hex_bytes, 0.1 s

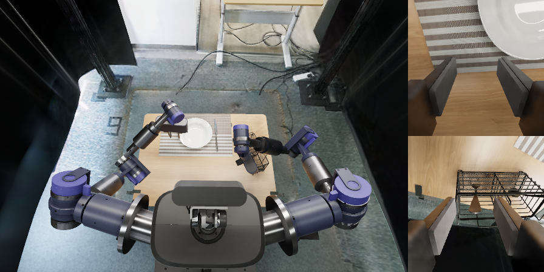R 234 1107 429, 28 94 22, -38 -10 92, 38. L -158 1183 607, 0 100 0, 100 0 -9, 40. Camera 1315, 1 89 46, 100 -1 0

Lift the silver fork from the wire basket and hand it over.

7F380181880080080092F800800800800800800902
